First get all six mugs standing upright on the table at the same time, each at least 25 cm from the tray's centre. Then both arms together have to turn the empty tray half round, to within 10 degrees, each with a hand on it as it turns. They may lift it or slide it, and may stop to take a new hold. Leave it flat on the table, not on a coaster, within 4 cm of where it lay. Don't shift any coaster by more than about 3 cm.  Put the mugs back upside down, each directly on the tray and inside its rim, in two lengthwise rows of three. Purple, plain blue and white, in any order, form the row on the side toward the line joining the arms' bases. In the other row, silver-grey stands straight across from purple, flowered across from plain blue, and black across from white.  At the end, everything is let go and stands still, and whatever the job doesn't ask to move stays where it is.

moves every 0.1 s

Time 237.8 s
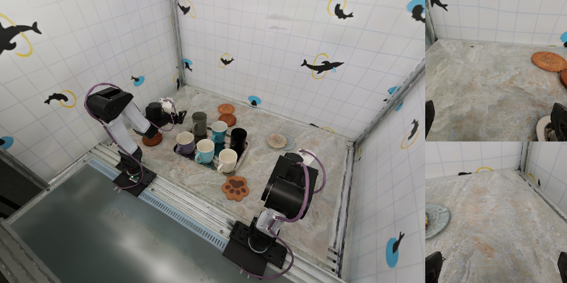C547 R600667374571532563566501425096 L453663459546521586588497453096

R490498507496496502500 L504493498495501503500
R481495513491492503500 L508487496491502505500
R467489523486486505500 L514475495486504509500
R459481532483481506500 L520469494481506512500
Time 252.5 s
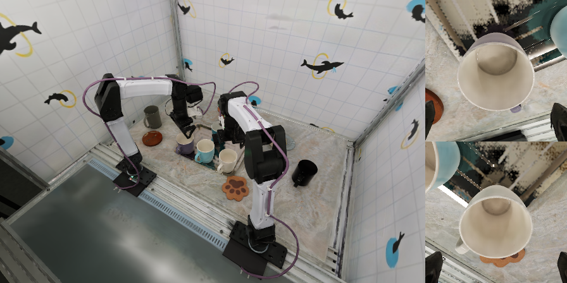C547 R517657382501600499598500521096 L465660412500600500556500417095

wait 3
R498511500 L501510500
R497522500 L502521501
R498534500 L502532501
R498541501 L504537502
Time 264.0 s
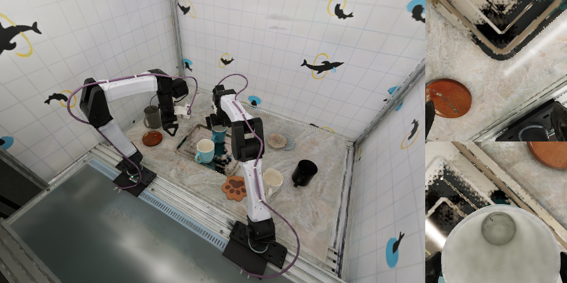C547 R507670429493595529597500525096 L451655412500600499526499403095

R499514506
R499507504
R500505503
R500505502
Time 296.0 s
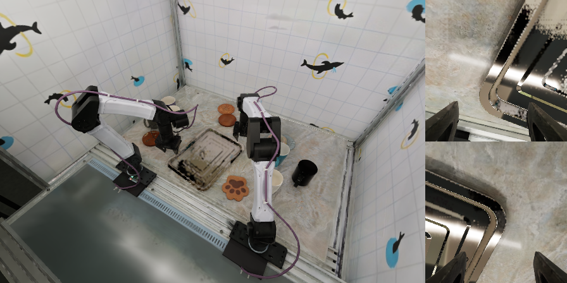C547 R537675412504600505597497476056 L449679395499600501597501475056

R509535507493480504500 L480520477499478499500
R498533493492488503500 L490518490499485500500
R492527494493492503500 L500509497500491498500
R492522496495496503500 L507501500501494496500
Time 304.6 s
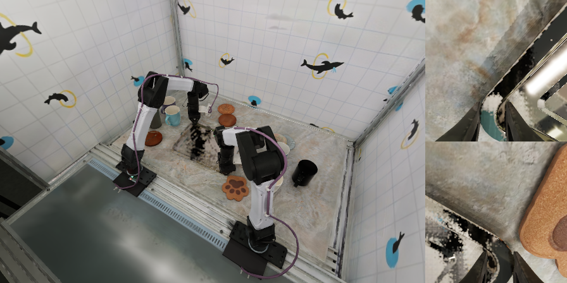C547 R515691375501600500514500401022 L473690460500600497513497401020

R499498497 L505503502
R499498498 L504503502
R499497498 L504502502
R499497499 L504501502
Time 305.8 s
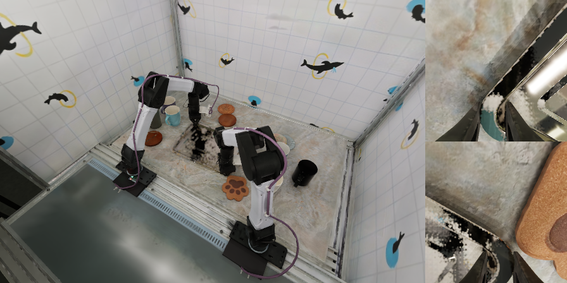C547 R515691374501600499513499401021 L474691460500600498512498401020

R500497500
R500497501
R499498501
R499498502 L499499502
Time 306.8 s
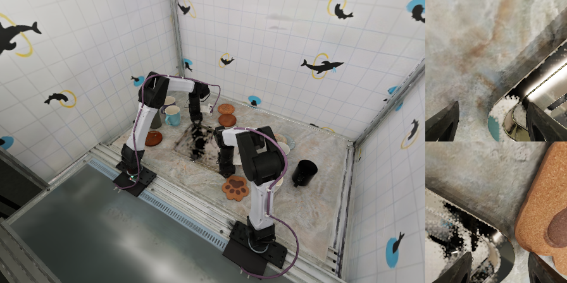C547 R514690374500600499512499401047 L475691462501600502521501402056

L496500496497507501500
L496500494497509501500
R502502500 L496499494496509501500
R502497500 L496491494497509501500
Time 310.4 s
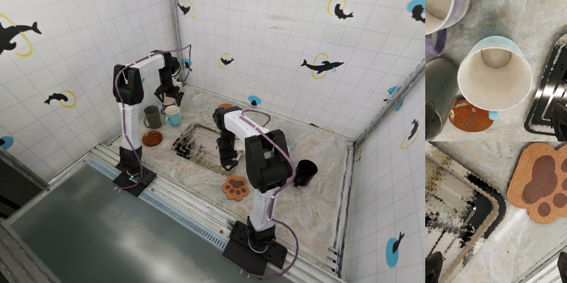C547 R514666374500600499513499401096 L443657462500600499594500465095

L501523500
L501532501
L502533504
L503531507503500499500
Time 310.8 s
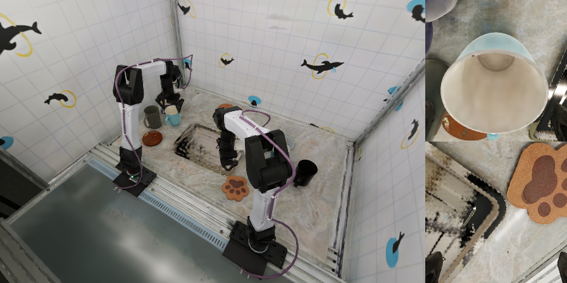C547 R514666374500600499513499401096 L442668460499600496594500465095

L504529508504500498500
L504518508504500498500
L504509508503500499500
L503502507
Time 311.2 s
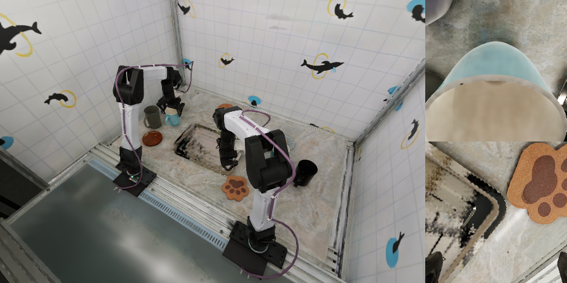C547 R514666374500600499513499401096 L442673461499600498594500465095

L503501505
L502501503
L502501502
L501501502
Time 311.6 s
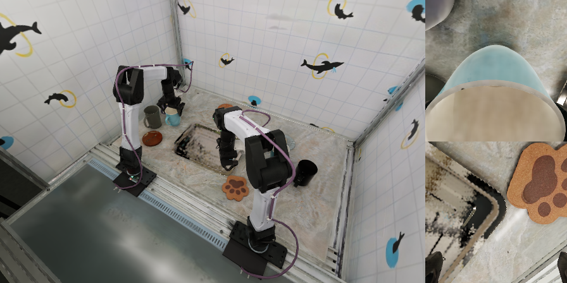C547 R514666374500600499513499401096 L442673462500600499594500465095

L501501502
hold
hold
hold
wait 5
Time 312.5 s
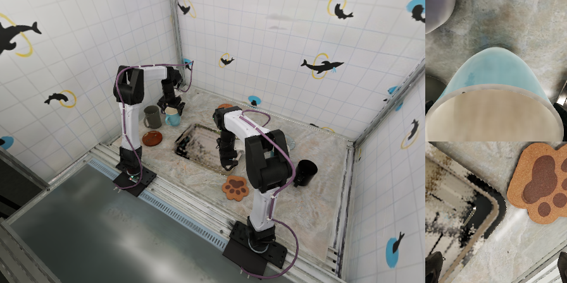C547 R514666374500600499513499401096 L443673462500600499594500465095

hold
hold
hold
hold
L500499499500500500471
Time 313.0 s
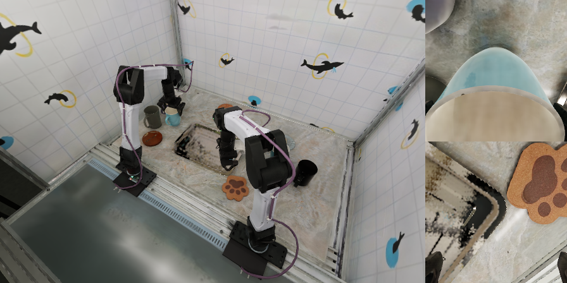C547 R514666374500600499513499401096 L443674462500600499594500465089

L500500499500500500471
L500500499500500500485
L500500499500500500486
L500500499500500500485
R502497504503501505500 L500486499
R504495508506503510500 L500472499
R508490513512504518500 L505457497502497496490
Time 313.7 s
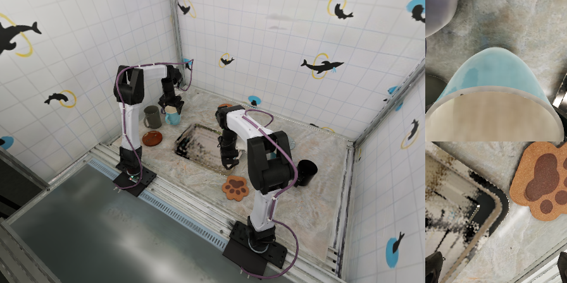C547 R515664375495600503510503401096 L443670464500600500594500465082

R509491517516504523500 L509449492503495493490
R508492519519501526500 L518458481505490484490
R504490524522499527500 L529461472507486475490
R501489528525496527500 L539463469509484467490
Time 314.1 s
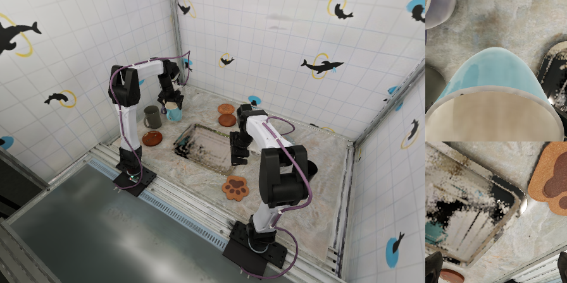C547 R521660378473594520499520402096 L447662459512599504596490473082

R501487530527495527500 L549467473510484462490
R501484531530493526500 L555470479509486458490
R501481532533492524500 L559470484508488456490
R501478532536490522500 L561466485505491453490
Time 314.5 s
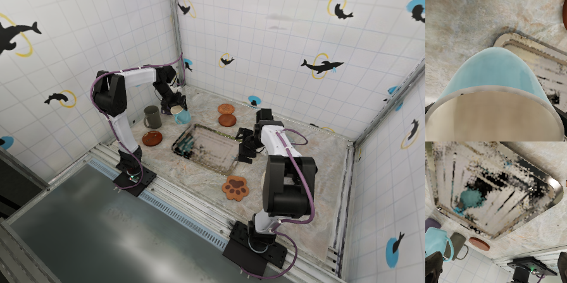C547 R524656384452578540491541409096 L458659449540591512591462486082

R502475533538489521500 L563461486504493451490
R504473533539488518500 L565456485502497450490
R505470532541487516500 L565452483501501450490
R506469531543485512500 L566448481499507450490
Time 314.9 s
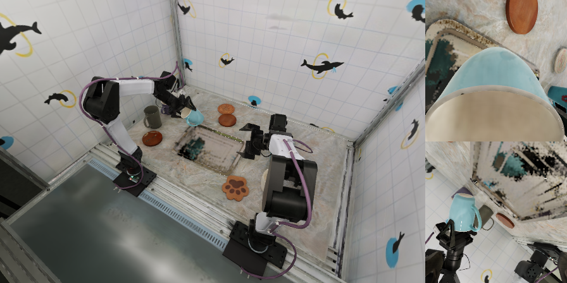C547 R528650392437552557485564425096 L473657442569571512572431496082

R507471529543484510500 L565445479497511450490
R508474528542483507500 L564441476496516451490
R508476525542482504500 L563439473495520452490
R509475523542482500500 L561442470494526456490
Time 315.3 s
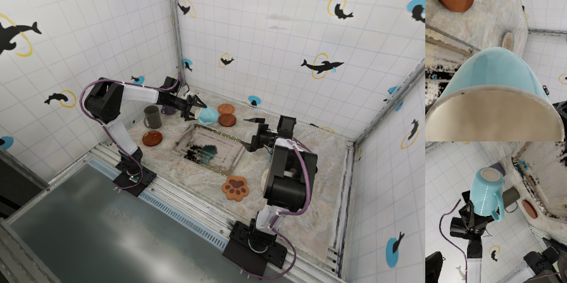C547 R532643401427525563486585449096 L490650436591542499542409500082

R510475520542482498500 L558446466493530460490
R510476517541482495500 L553446463494534465490
R510474517540482492500 L549444461496536468490
R509473514536484490500 L539442465500533472490
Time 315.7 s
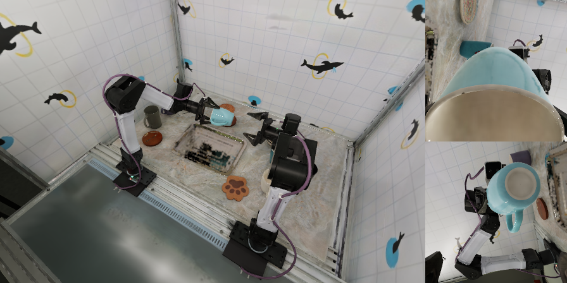C547 R535638408418507557492597477096 L508647428594516471520403511082

R507475510531486490500 L530441470505530475490
R504486503522491492500 L514448478508521480490
R502496500514494495500 L504459484509514485490
R501503499508496497500 L498470488508509489490
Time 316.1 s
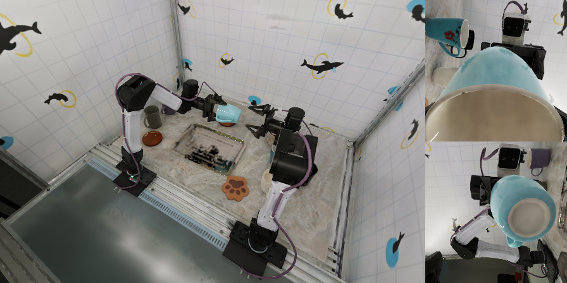C547 R536632409414501551499600496096 L514639424589504455509401510082

R502506500505497498500 L498476491507507491490
R503508501504498499500 L498477493508505491490
R503508502504499499500 L499478494508505491490
R503506502503500499500 L499481495508503492490
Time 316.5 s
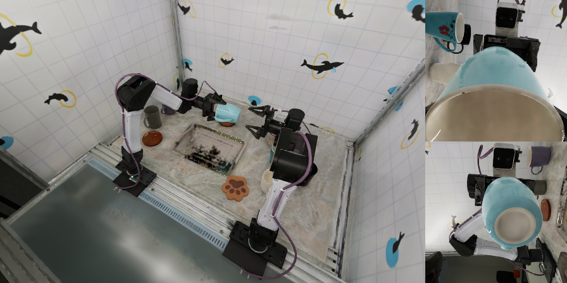C547 R536633409413501550499600497096 L514637423588502453507401508082

R501501500503500498500 L500484496506502493490
R500499499503500498500 L500489498504501496490
R500499499503500499500 L500493499503500497490
L500496500
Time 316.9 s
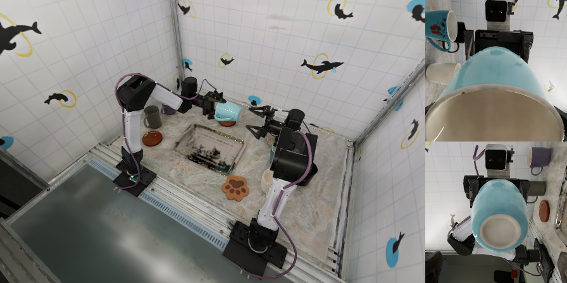C547 R537633409413500549500600500096 L514634422587500450502400503082

L500497500
R500502500
R500503500
R500503500
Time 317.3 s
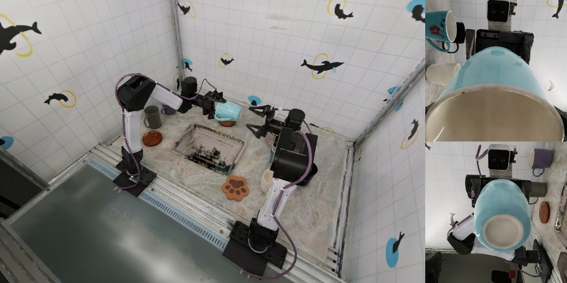C547 R537632409413500549501600502096 L514634422587500450502400503082

R500504500
R500504500
R490504507
R480504513
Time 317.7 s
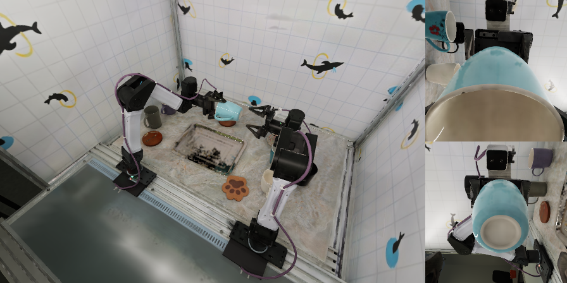C547 R536633410413500549500600501096 L514633422587500450501400503082

R471502519
R463500524
R465498526 L500502500
R470496527501504499500 L500503501
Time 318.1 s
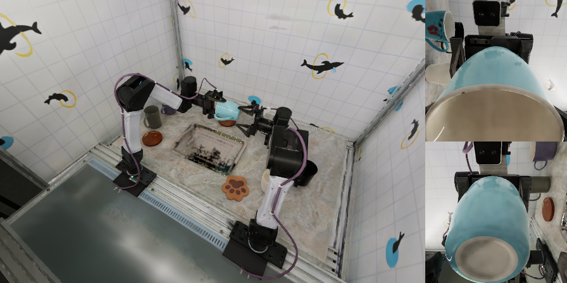C547 R525635414411500546499600499096 L514633421587500450501400502082

R483496522501504499500 L500503501
R492496516501504499500 L500503501
R499496512501504499465 L500503501
R499497509501503498465 L500503501
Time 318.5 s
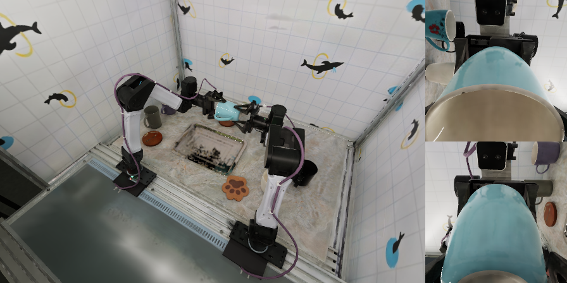C547 R522634417412500547499600500076 L514634421587500450502400503082

R499499507500503499481
R498500507499503499488
R499500506499503499488
R499500506499503499488
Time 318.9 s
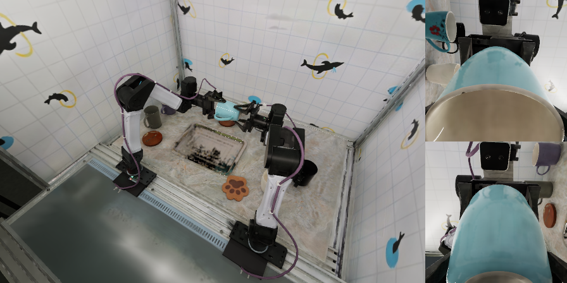C547 R522633417412500547500600501073 L513634422587500451502400503082

R499501505 L500500500500500500515
R499501504498503500490 L501501499499501501515
R499501502 L501501498499501501512
R500496498 L500500497
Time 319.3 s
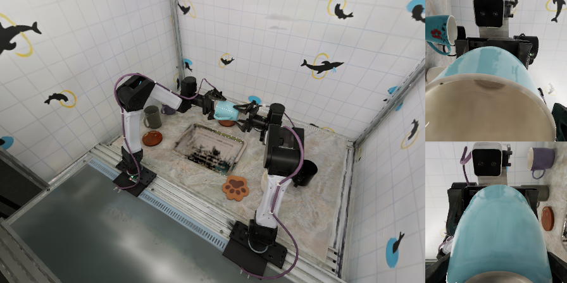C547 R521635419414502550500600497073 L514634423588500452502400503096

R500495497 L500499497
R500495497 L500499497
R508496491 L489499503
R516497484502500499490 L477499510
R501504480499505492490 L466500517
R486511478497509485490 L457500524500499500500
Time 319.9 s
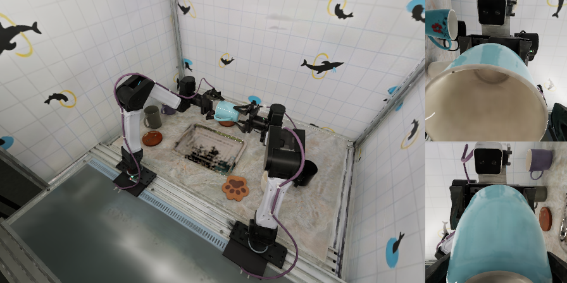C547 R522635417416505554504600498073 L510634424587500450502400503096

R475518479493510478490 L451503534502487501500
R467525482490507472490 L450507538505478501500
R468525484491502468490 L451517539505472506500
R473515486493499466490 L454530544504467512500
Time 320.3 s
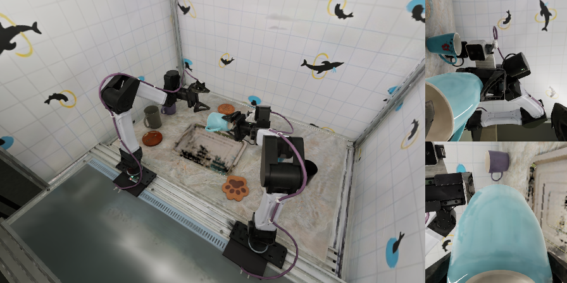C547 R511647411426537556531593480073 L495629434594502467499400492096

R480500491498495466490 L454539550503464518500
R482489493502492467490 L453544550503463523500
R482486493503488469490 L451549549503465528500
R481489493501486471490 L449550548503468532500
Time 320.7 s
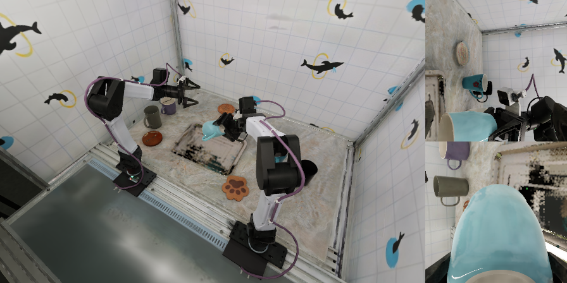C547 R504649407441565548564574479073 L482633449598518503518403485096

R481494494499484472490 L447547547503472536500
R482501496497483473490 L446541546504475539500
R483508495495482473490 L444540542503480542500
R484509494494482474490 L442542538501483544500
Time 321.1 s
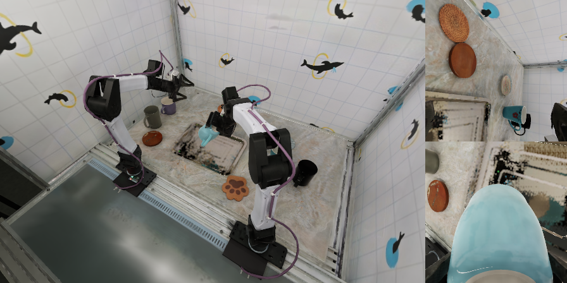C547 R498650405457583535587549490073 L469636464585544530550415482096

R484506495495481475490 L440548536497488546500
R485504496495480476490 L438555534493490548500
R485505496494479477490 L437558531489494549500
R486506495493479477490 L436554527487497549500
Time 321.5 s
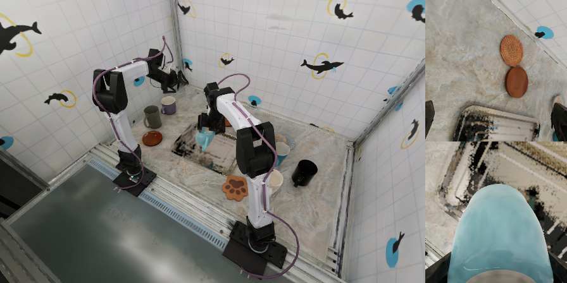C547 R492652404476594524597522508073 L457641479558571540580442485096

R488512494491480478490 L435551524484501548500
R490518493490480479490 L434549520482504548500
R494530495488486484490 L434549515478507547500
R498539497487492488490 L435549510475508545500
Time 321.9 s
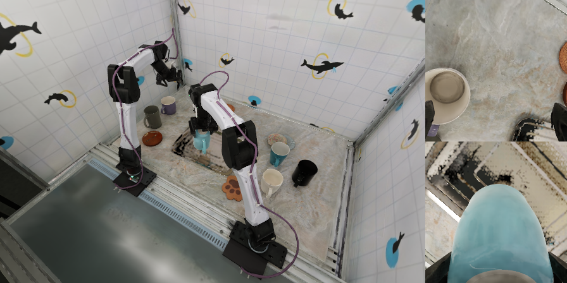C547 R487658403493599513596503527073 L445645493527589536596477483096

R501540499488497493490 L446556496473507536500
R501536501489500496490 L455563483471504526500
R498520501494501499490 L465555473474502518500
R497507502497501501490 L472541477479500512500
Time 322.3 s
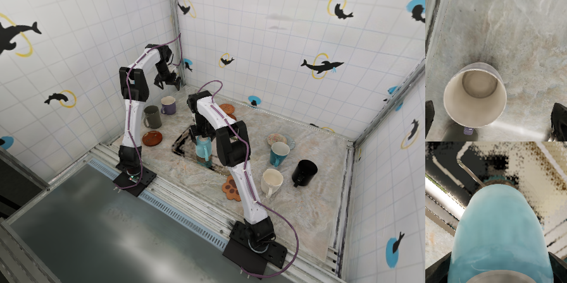C547 R488669403501600504596498529073 L438655495510597522598495480096

R497500501498501502490 L476528482485499509500
R497499500499502503490 L479523486488498507500
R497501499498502503490 L479525487488498507500
R497503498497502502490 L480525487488498507500
